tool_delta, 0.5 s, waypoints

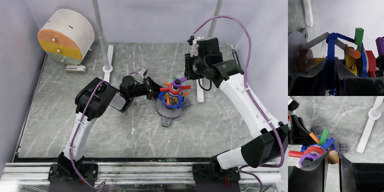R 212 700 531, -21 70 68, 96 2 27, 18. L 133 854 531, 96 0 27, 0 -100 1, 12. Camera 954, 3 86 51, 100 -4 0

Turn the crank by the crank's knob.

R468495470499498498482 L500501500500500500488
